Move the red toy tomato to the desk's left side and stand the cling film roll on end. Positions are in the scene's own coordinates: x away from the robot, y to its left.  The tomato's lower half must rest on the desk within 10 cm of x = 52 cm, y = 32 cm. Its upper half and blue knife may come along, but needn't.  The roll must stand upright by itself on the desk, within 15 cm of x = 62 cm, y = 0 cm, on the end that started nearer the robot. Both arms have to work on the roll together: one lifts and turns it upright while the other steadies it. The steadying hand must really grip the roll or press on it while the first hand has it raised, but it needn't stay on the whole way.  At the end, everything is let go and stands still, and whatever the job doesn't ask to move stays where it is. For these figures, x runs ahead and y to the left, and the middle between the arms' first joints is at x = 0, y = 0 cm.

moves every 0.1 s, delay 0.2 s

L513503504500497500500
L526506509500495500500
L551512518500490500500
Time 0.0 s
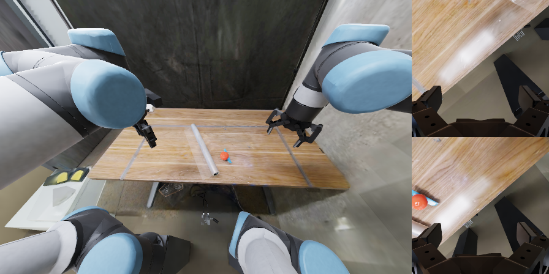C546 R569579323500600502572501431085 L444581324498600499573501431085

L573518525500485500500
L590525530500481500500
L601530533500478499500
L606535534500476499500
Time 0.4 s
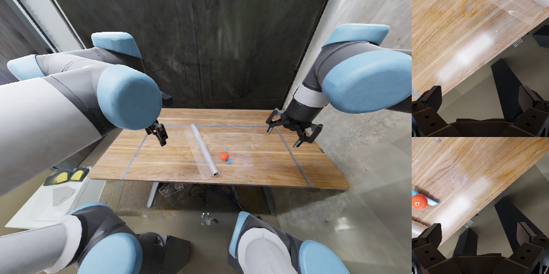C546 R569579323500600502572501431085 L456584329498600499579501438085

L607538535501475499500
L606544534501473500500
L605548534501472500500
L601555532500471500500
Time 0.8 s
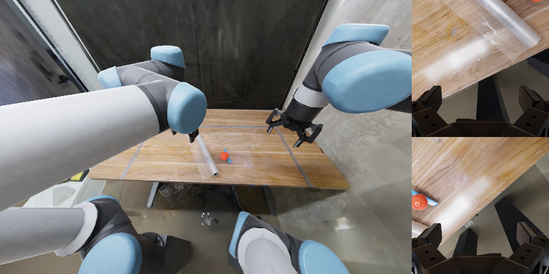C546 R569579323500600502572501431085 L481592337499600499589501455085

L598560531500469499500
L592567529500468499500
L586573527501466499500
L574576523501466500500
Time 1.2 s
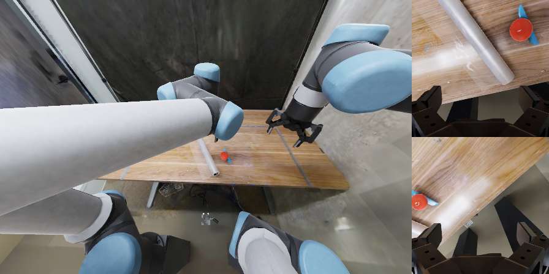C546 R569579323500600502572501431085 L505605345499600499598500478085

L564578520501467500500
L548568515500472500500
L534557510500478500500
L521539506500485500500
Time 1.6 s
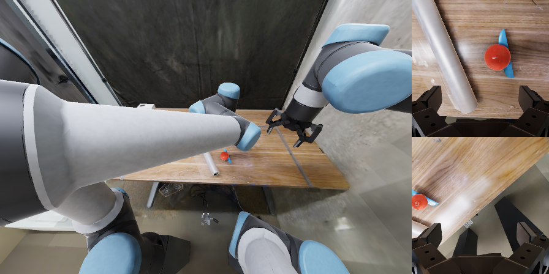C546 R569579323500600502572501431085 L523622350500600500600500506085

L512525503500491500500
L506514501500495500500
L503508500
L501505499
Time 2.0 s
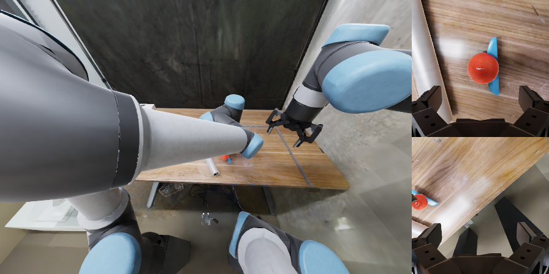C546 R569579323500600502572501431085 L528631352500600500598499518085

L500504498
L500503498
L500503498
L499502498
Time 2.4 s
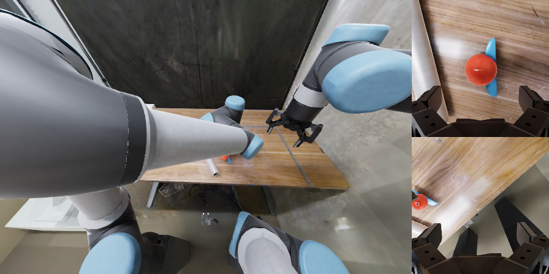C546 R569579323500600502572501431085 L528632352501600500598499519085

L499502498
L499502498
L499502499
L499502499
L499502499
L499502499
L499502499
L499501499
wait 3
L500507500
L500513502
L501526503500499500500
L501537505500498500500
L501545505500497500500
L500549505500496500500
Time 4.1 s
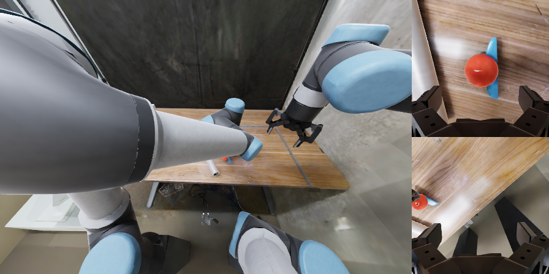C546 R569579323500600502572501431085 L528636352500600500598500520085

L499547504500497500500
L499544503
L499535502
L499527502
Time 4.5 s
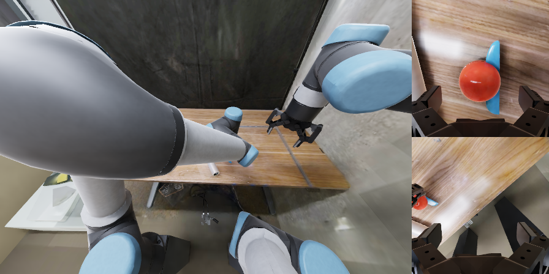C546 R569579323500600502572501431085 L529648353500600500598500522085

L499518501
L499511501
R499502503 L499505501500499500460
R498503506500498500500 L499501501500500500460
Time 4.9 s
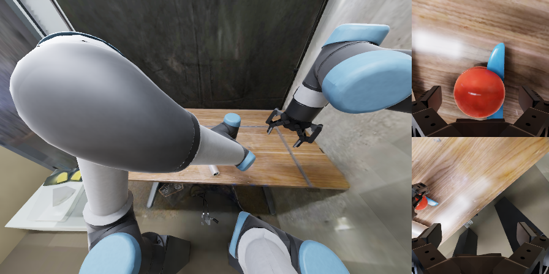C546 R569579323500600502572501431085 L529654353500600500598500522085

R495508515500496500500 L499497502500500500460
R492512523500494500500 L499495502
R489517533500491500500 L499493502500500500460
R486520540500489500500 L500491502500500499460
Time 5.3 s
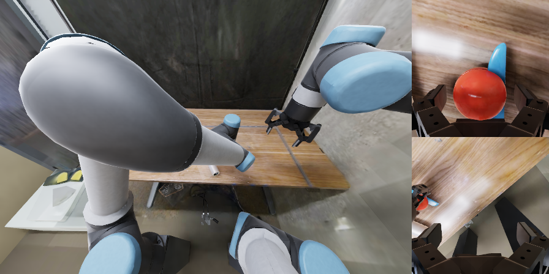C546 R569581325500600501574501432085 L529654353500600500598500522061

R484523546500487500500 L499482503501499499460
R482524549500485500500 L498472503501499499460
R480525551500484500500 L481459506501499499460
R478526551500484500500 L463448509
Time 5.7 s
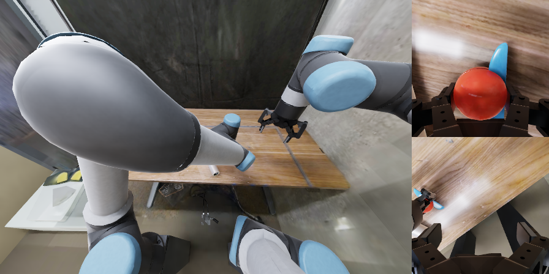C546 R565587336500600501580501441085 L528652352499600499597501522049

R477527551500484500500 L439448514
R476527550500483500500 L420452517
R474527549500483500500 L405462519
R473528548500482500500 L397470519
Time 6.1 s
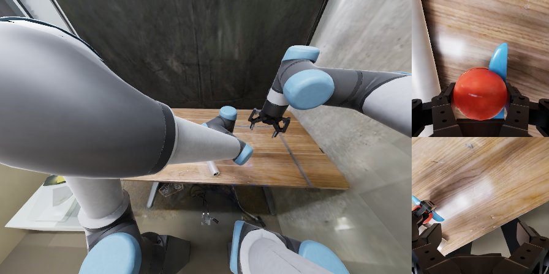C546 R561592346500600501587501450085 L519642355500600500597500523049

R471528546501482500500 L392478519
R470528545501482500500 L389484519
R468529543501482500500 L388489519
R467529542500481500500 L388493519
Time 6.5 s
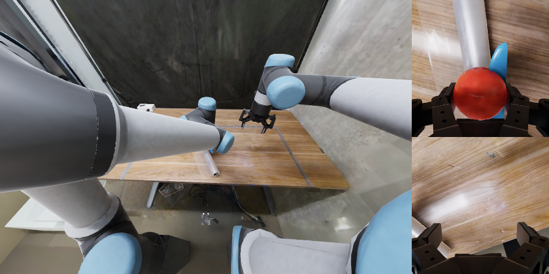C546 R554599357500600501593501463085 L494635360500600500597500523049

R465529540500481499500 L387498519
R463529538500480499500 L387501519
R461529535500480499500 L388507519
R460529532500480500500 L390512519
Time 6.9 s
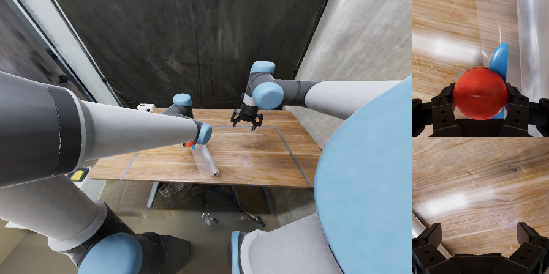C546 R547606367500600501598500478085 L467635365500600499597500523049

R458529529500480500500 L398522517
R457529526500480500500 L405530516
R454529523500480500500 L426539513
R453529520500480500500 L445546511
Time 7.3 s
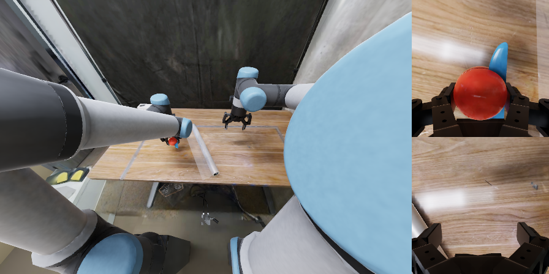C546 R537613374500600500600500494085 L442639369500600500597500523049

R451529517500480500500 L465542508
R450529514500480500500 L479537505
R449528510500480500500 L489526503
R449527507500480500500 L494516501
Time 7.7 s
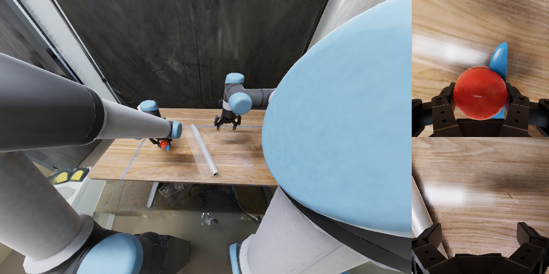C546 R526620379500600500599500511085 L430649372500600500597500523049

R452525504500482500500 L496508501
R455523501500484500500 L497504501
R463518500500487500500 L498501501
R471514500500490500500
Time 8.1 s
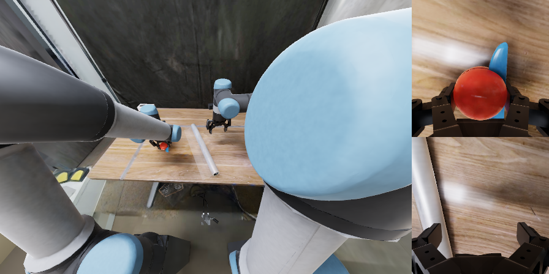C546 R515627380500600500596500526085 L429653372500600500597500523049

R480509500500493500500
R488505501501496500500
R493503501
R496501501
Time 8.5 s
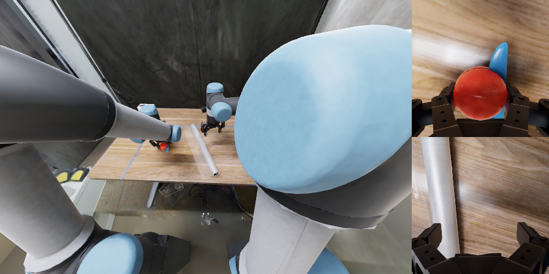C546 R508630380500600500594500534085 L429653372500600500597500523049

R498501501
hold
hold
hold
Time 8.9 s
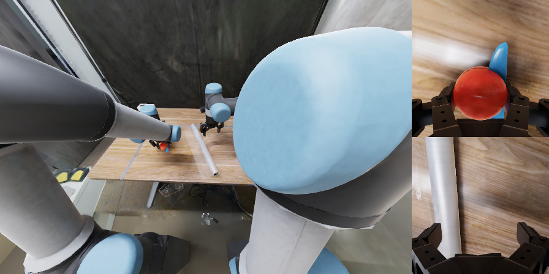C546 R508630380500600501594500534085 L428653372500600500597500523049

hold
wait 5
R493505499 L500500499500500500536
R486511498 L500500499500500500536
R474524496 L500501499500500500536
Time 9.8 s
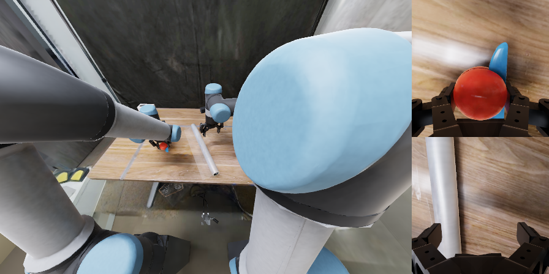C546 R507630380500600500594500535085 L428653372500600500597500523049

R464534494 L500501499500500500536
R461545493500499500500 L500495499500500500534
R460551493 L500489499500500500519
R469553494 L500474499500501500506
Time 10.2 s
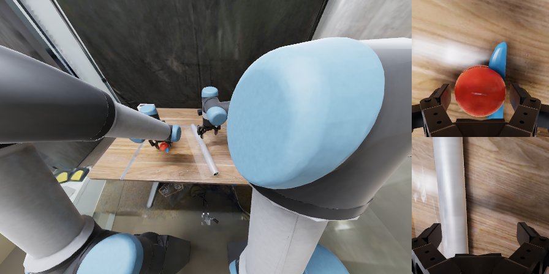C546 R501636379500600500594500535085 L428653373500600500597500523079

R477552496 L500460499
R485543497 L501446501503502497500
R492534499 L502435501505504494500
R496523499 L506428504509506490500
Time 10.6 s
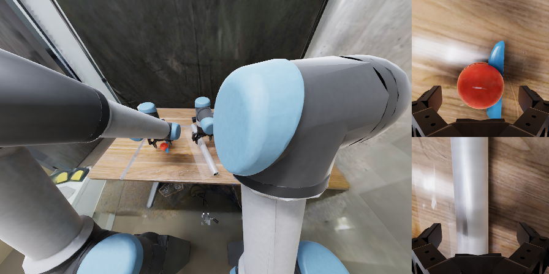C546 R494649378500600500593500536085 L428647372500600500597500522084

R498514500 L510424506511508487500
R499507500500500500460 L515422510515510484500
R499502500500500500460 L520421513517512481500
R500499500500500500460 L526421517519513479500
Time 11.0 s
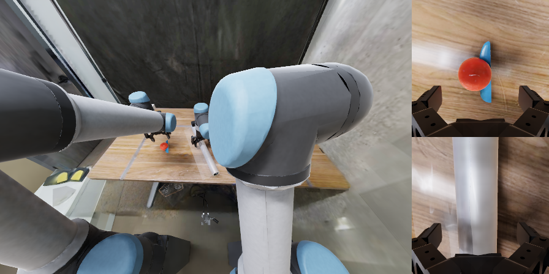C546 R493654378500600500593500536085 L430630374509599507598490517085

R500497500 L530421521520513478500
R500495500500500500460 L535422524521514478500
R500494501500500500460 L539422527521514477500
R500486501500500500460 L542425529521514477500
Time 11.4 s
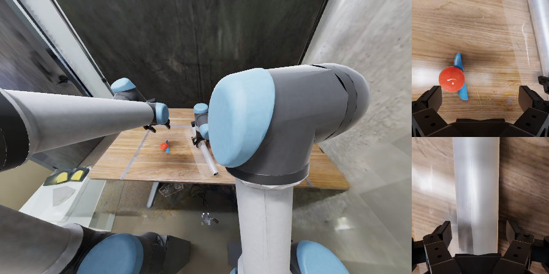C546 R493654378500600500593500536048 L437612378528594519596471504085

R500477502501500500460 L545426530521514477500
R501458504506500503460 L547430532521514477500
R502440506512500505460 L549433532521514477500
R506427511519498508460 L549439533521514477500
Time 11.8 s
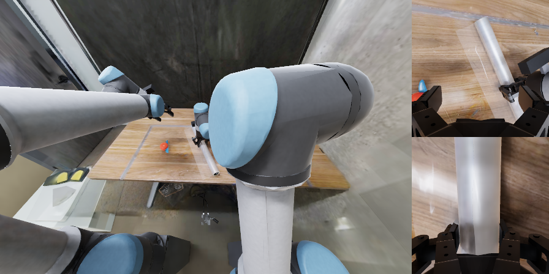C546 R493652377500600500593500536040 L447595385548582530587453487085

R510420514525496511490 L550443533521514477500
R516419518529493513490 L549449533521514478500
R520421521532491515490 L549453532520514478500
R523424524533490516490 L547460531519514479500
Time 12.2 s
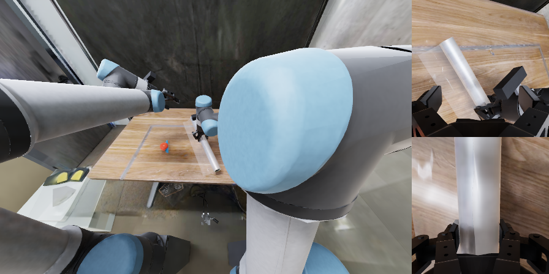C546 R494636380494599515593500538040 L459580393567565536574441468085

R525426525534489517490 L546465529519513479500
R526430526534489517490 L542472526517512481500
R527433525533489518490 L539477524516511482500
R525440523531490517490 L534484520513510485500
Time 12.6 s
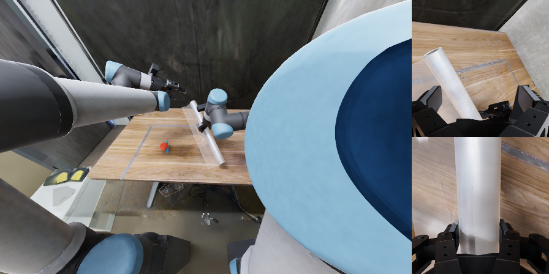C546 R499619385479589539589501546040 L471570401581546537559436451085

R524446521529491516490 L529490517512509487500
R519457517523494513490 L522495512509507490500
R515466513519496511490 L517498509506505492500
R510476508513498507490 L511499505504503495500
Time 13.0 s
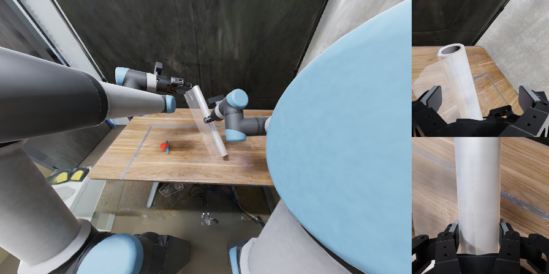C546 R505606391463573557585501553040 L478567406589531535546435439085

R506483505508499505490 L508500503502502497500
R504489503505499503490 L505500501
R502493501 L503500500
R502495501 L502500500
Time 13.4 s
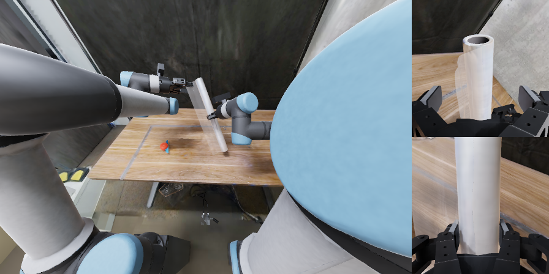C546 R507602392458565563584500555040 L480566407591526533542436436085

R502496501
R501496501
R501496501
R501496501
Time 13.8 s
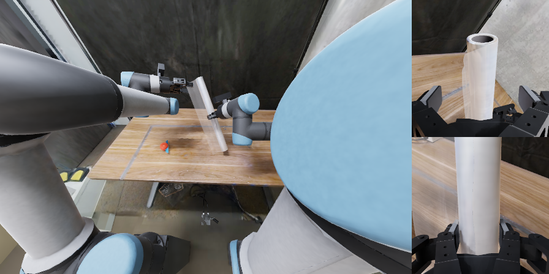C546 R507601392458564564583500555040 L481566407591526533542436436085

R501496501
R501496501
R501496501
R501497501
R501497501
R500498501
R500498500
hold
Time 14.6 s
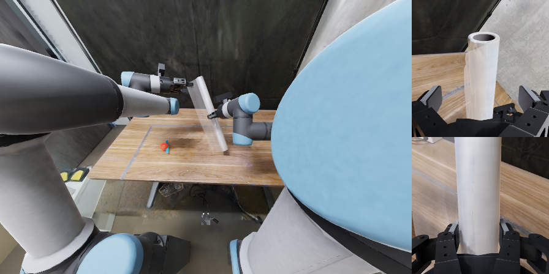C546 R508600393457564564583500555040 L481566407591526533542436436085

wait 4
L505501501
L510502502
L521504505
L529505508501500501500
L535507510
L538507512
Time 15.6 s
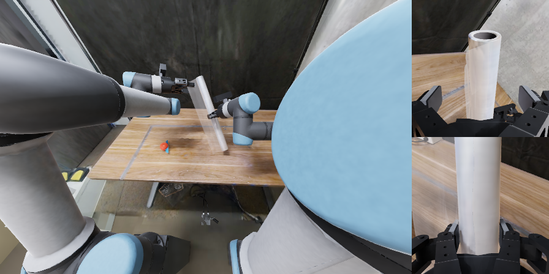C546 R508600392457564564583500555040 L484567407591526533542435436085

L536508512
L533508512
L526506510500499500460
L520505508500499500460
